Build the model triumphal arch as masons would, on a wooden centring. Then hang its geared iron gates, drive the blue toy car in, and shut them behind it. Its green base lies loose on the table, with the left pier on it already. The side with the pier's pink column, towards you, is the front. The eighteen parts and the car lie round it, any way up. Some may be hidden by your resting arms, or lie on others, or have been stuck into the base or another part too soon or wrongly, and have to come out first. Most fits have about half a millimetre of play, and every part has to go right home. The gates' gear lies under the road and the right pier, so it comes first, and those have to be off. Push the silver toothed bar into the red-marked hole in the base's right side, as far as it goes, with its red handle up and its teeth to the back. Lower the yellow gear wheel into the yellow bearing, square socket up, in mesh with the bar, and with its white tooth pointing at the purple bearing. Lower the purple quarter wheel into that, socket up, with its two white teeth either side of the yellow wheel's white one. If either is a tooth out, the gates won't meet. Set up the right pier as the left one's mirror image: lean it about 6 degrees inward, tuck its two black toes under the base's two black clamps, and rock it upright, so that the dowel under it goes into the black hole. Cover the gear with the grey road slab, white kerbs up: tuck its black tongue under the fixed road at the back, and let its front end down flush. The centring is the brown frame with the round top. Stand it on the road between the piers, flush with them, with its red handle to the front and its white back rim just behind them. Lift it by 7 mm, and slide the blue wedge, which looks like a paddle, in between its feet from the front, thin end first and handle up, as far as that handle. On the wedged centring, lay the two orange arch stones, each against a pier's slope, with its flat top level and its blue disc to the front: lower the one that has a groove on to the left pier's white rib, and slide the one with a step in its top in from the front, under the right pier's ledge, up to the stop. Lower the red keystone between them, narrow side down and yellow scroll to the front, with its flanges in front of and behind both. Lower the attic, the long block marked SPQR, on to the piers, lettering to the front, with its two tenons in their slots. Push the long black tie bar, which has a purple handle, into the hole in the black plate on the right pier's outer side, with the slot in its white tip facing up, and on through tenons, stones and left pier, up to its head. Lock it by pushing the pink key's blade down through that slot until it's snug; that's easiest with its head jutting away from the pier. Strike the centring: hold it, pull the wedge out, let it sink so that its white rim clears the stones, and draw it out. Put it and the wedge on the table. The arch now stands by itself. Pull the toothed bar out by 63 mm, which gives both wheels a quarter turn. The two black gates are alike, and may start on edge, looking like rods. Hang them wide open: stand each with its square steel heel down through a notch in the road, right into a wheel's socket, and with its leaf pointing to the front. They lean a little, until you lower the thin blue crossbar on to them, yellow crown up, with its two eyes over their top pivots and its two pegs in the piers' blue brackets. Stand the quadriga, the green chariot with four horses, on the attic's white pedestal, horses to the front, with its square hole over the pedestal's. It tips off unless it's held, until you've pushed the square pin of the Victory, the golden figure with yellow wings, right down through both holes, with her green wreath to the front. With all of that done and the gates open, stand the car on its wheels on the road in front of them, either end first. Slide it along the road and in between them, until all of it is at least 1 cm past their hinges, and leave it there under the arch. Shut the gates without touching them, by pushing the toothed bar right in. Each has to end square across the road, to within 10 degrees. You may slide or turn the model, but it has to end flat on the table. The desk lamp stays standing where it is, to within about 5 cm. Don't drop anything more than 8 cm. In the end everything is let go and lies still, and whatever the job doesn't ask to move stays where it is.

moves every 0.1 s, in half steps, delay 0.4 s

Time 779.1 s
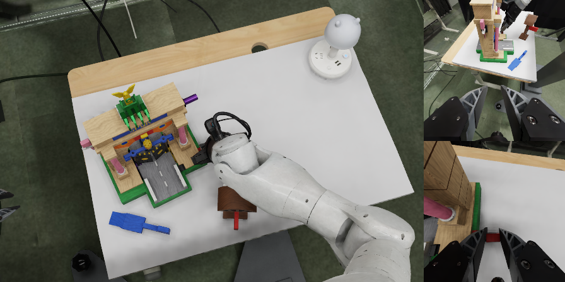C571 R496795347478586545589500545022e568712274 L391754301554578531549500413026e377672211

R496500498
R496500498
R496500496
R496500496
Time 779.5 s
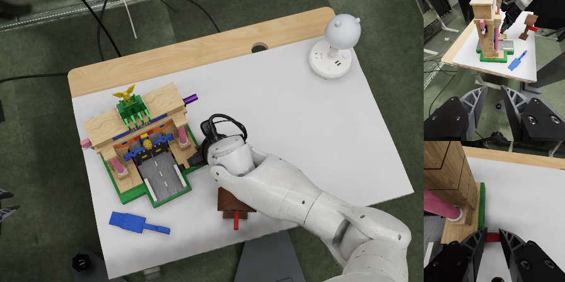C571 R494795347477586545589500545022e567712273 L391754301554578531549500413026e377672211

R496500498
R496500498
R496500498
R496500498
R496500498
R496500498
R496500498
R494500495
R492500495
R492500495
R492500495
R492500495
R492500495
R492500495
R492500495
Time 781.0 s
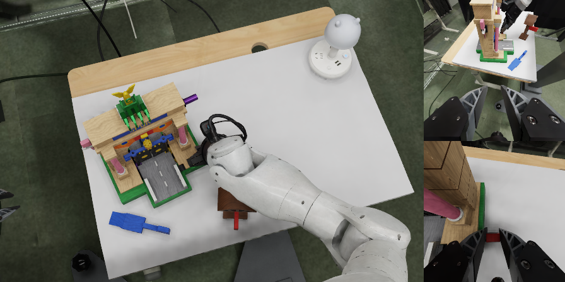C571 R494795347478586545589499545022e567712273 L391754301554578531549500413026e377672211

R492500495
R492500495
R492500495
R492500495
R492500495
R492500495
R492500495
R496500498
R498500498
R496500498500500500514
R496500498500500500506
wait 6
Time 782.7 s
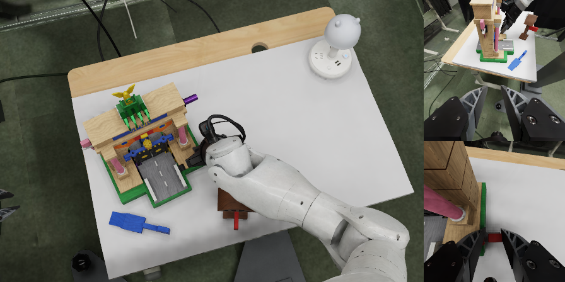C571 R494795346478586545589499545028e567713273 L391754301554578531549500413026e377672211

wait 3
R505486494
R507472487
R516454479500498500500
R523442472500496500500
R544440486502482502500
R568448502502470502500
R589452518504466496500
